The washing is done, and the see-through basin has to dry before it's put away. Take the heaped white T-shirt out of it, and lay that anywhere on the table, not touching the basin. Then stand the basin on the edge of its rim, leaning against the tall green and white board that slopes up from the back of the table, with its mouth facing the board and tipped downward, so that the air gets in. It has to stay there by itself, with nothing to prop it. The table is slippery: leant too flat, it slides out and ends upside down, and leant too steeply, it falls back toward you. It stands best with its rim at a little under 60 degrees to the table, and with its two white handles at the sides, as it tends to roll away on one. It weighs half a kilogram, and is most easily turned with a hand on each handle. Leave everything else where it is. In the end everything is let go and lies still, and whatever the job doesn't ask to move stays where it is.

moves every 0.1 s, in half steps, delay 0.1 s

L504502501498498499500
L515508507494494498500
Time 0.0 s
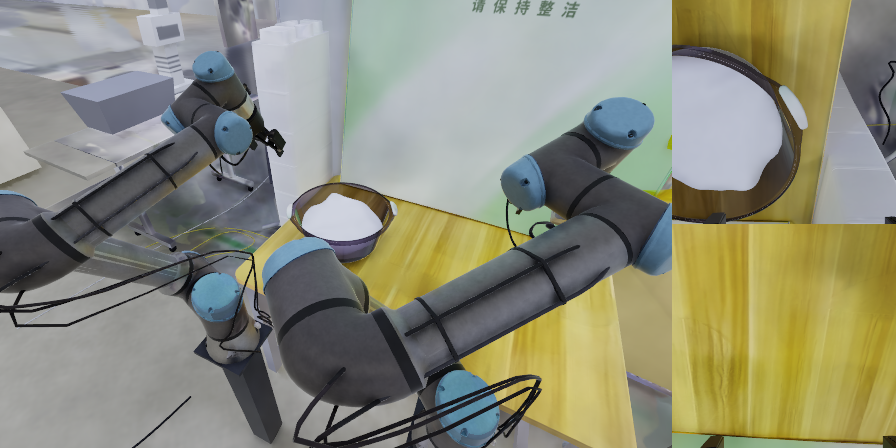C539 R614611393520588544408501540088 L450612470520587545409499542088

L533516513489488494500
L557528521482480494500
L579540528476472492500
L602554535470464490500
L620568537463456489500
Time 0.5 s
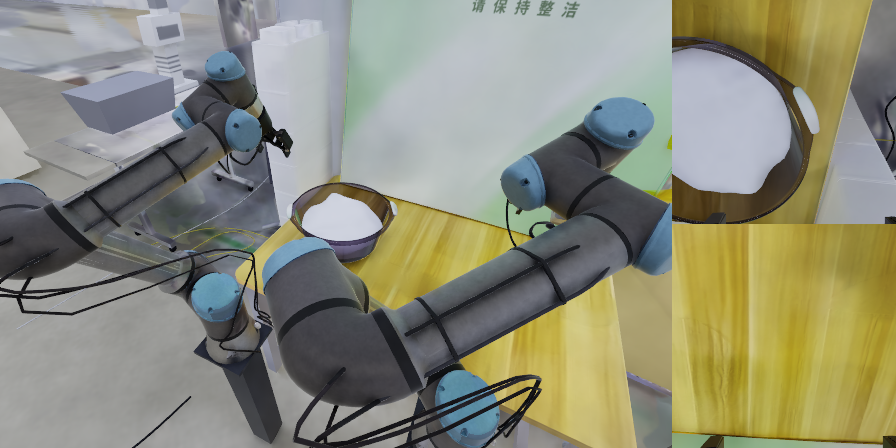C539 R614611393520588544408501540088 L457615472519590540406505533088

L636582539460448490500
L649594539456442491500
L657608535456436494500
L661618530457432497500
L660626522457432500500
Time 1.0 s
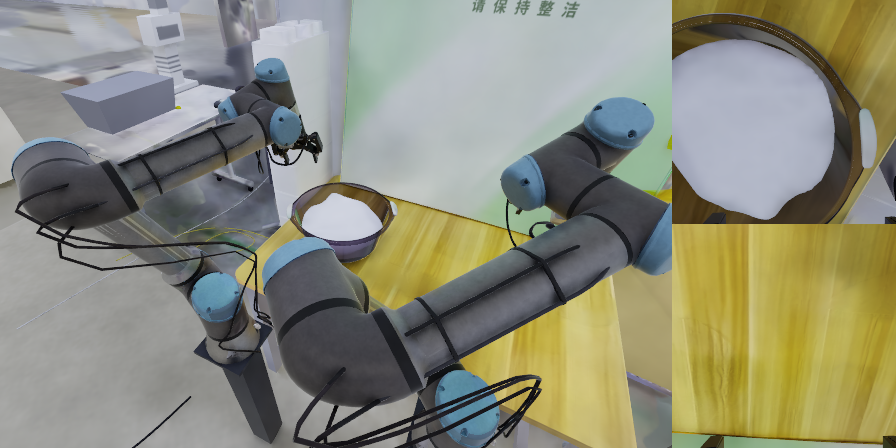C539 R614611393520588544408501540088 L478629478514596524401513503088

L655632516459432504500
L647632509462434506500
L636630504467436510500
L620622499471442511500
L602610495476450512500
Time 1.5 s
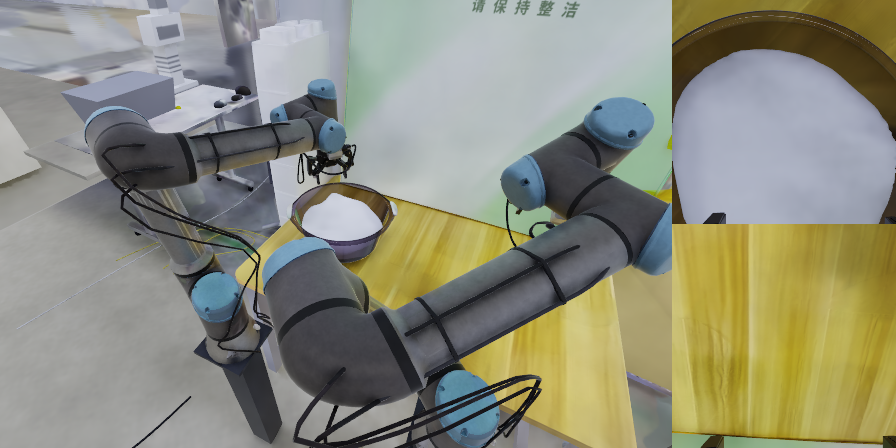C539 R614611393520588544408501540088 L500648480505600508406508467088

L583592493481458511500
L560568494487470507500
L539544495491480505500
L522524497495488504500
L514512498497494500500
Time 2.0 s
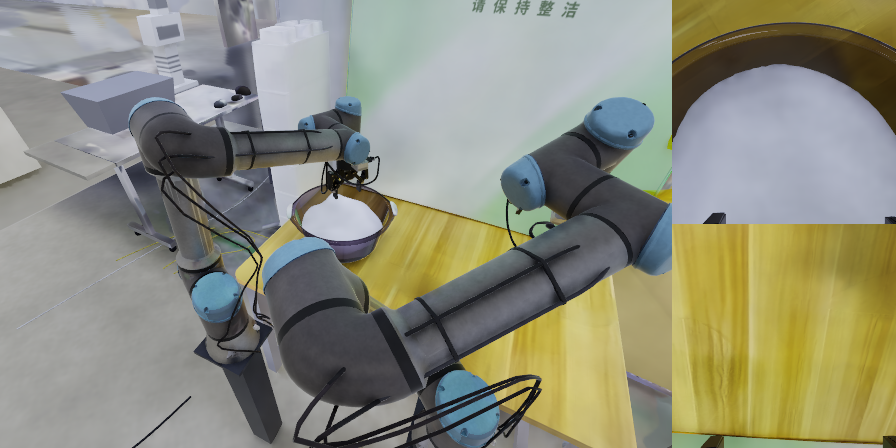C539 R614611393520588544408501540088 L509660479500600500413500450088

L508506499
L506502499
hold
hold
hold
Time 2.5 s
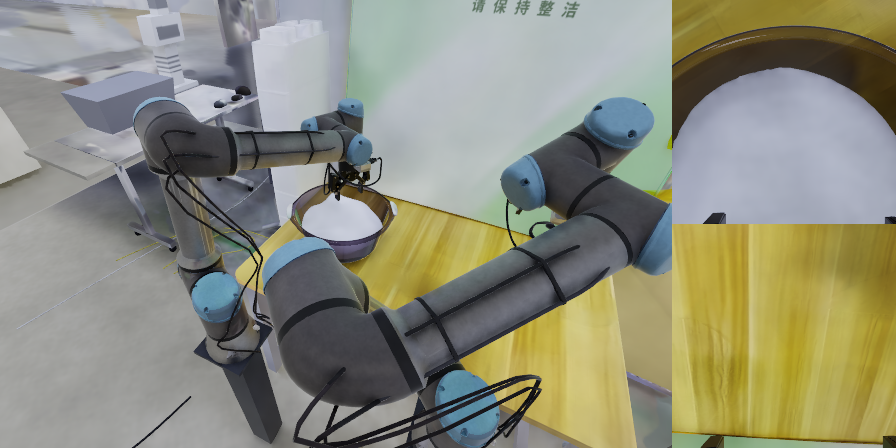C539 R614611393520588544408501540088 L511660479500600500414500449088

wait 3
L496512505
L493522510
L489532514
L487542517
L485544519
L485546519
L485546519
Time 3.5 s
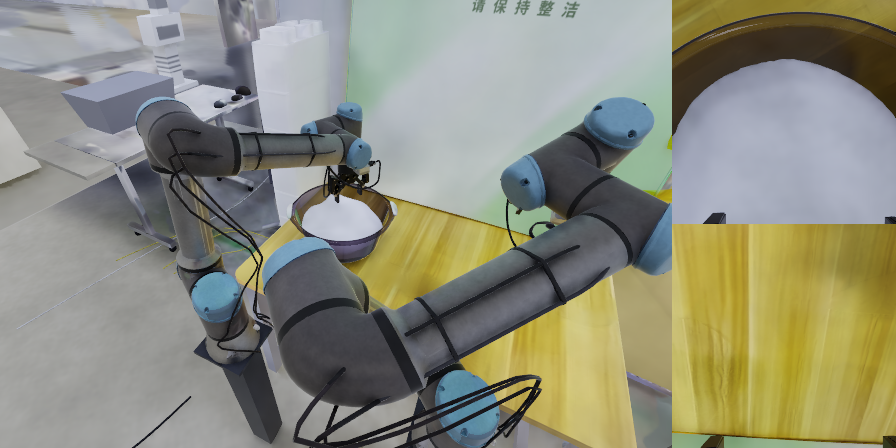C539 R614611393520588544408501540088 L510665482500600500414500449088

L487542517
L488542516
L489544514500502500500
L489546514
L489548514
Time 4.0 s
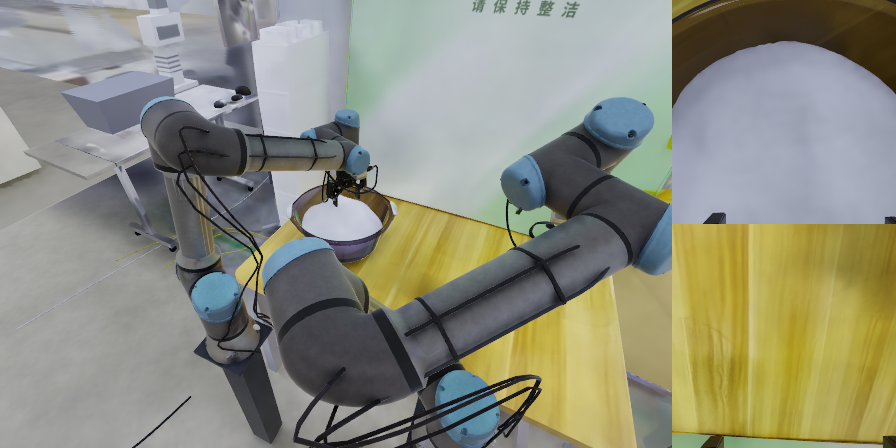C539 R614611393520588544408501540088 L508671484501600500414501450088

L489548514
L487550513
L487548513
L489544511
L491542508
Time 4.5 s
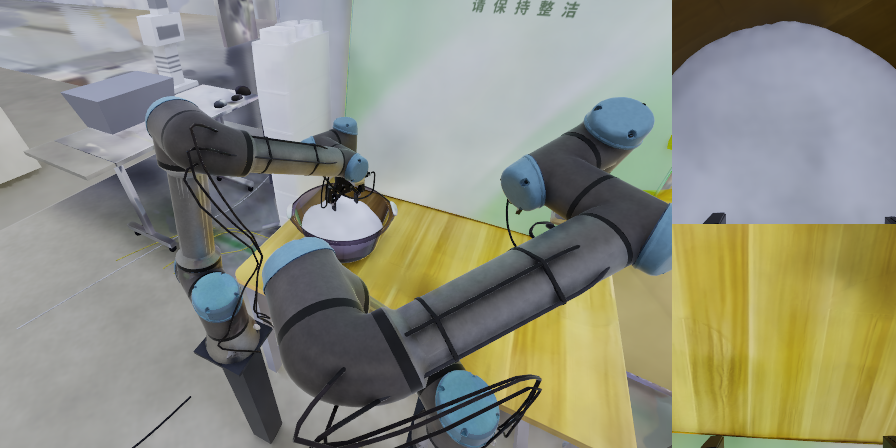C539 R614611393520588544408501540088 L507678486501600500413501450088

L494538505
L495536504
L494534501
L496532499
L496530499
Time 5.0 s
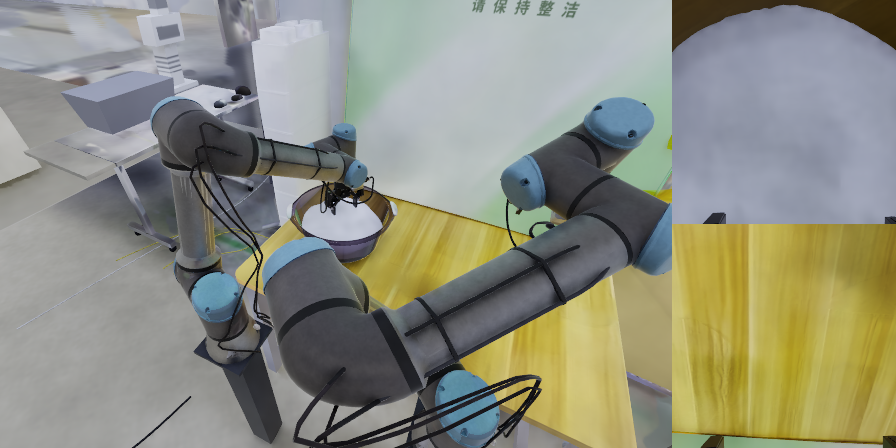C539 R614611393520588544408501540088 L506683487501600500413501450088

L496528499
L496526499
L496524499
L496520499
L497518500
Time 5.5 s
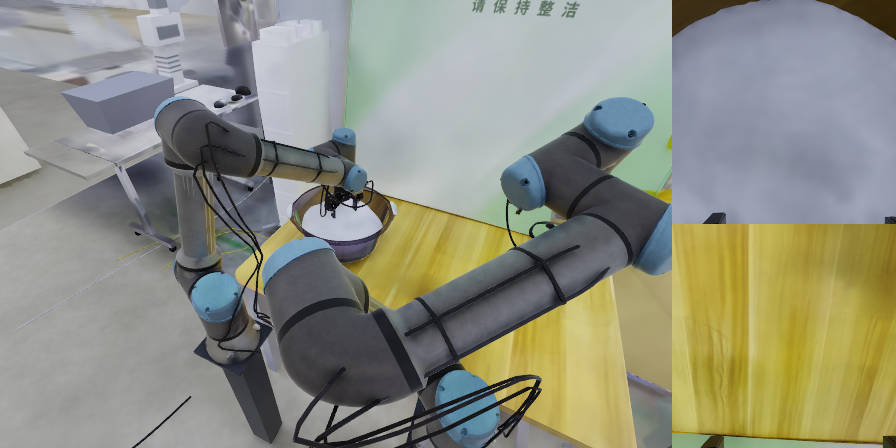C539 R614611393520588544408501540088 L506687487501600500413501450088

L497518500
L497516500
L496514499
L496514499
L496512499
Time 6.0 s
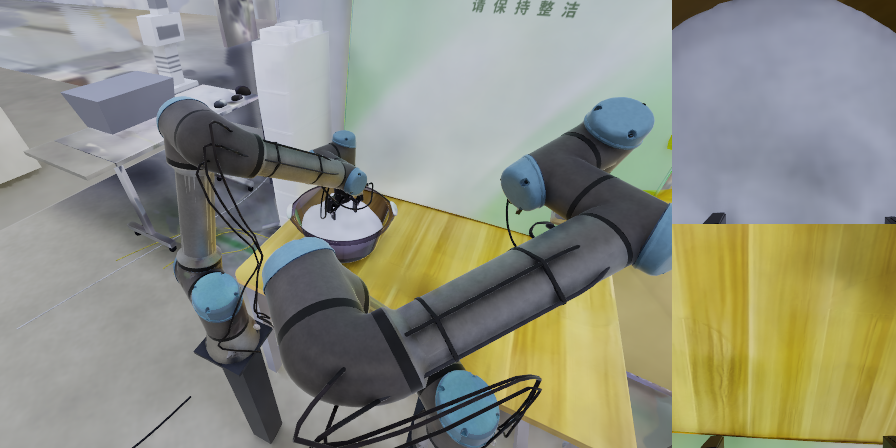C539 R614611393520588544408501540088 L506688487501600500413501450088

L496512499
L496512499
L496512499
L496512499
L496512499
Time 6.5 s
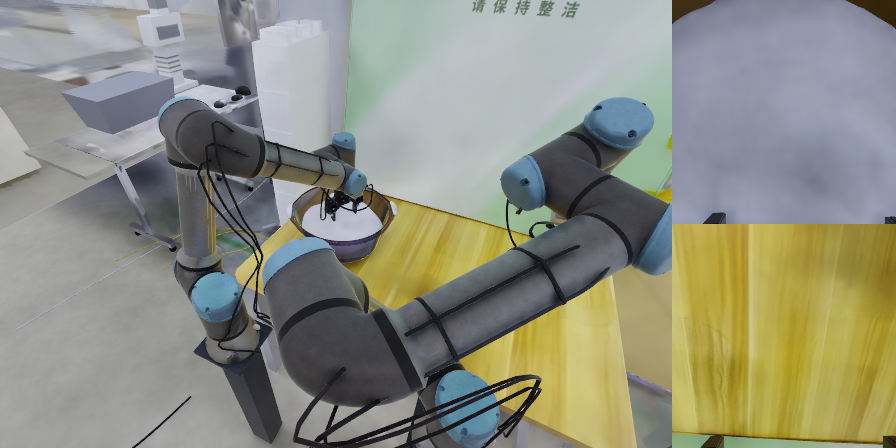C539 R614611393520588544408501540088 L506690487501600500413501450088

L497512498
L497512498
L497512498
L497510498
L496508499499500502460
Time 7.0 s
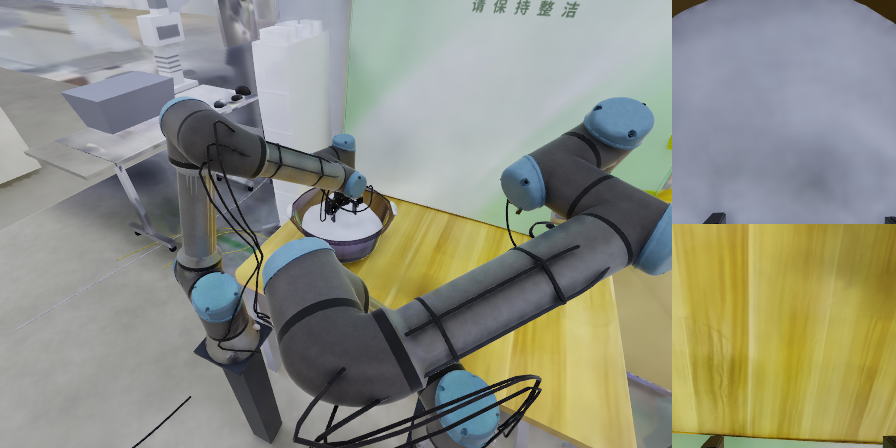C539 R614611393520588544408501540088 L506691487501600500413501450088

L496506499499500502460
L496504499499500502460
hold
L498502499500500500460
L498502499500500500460
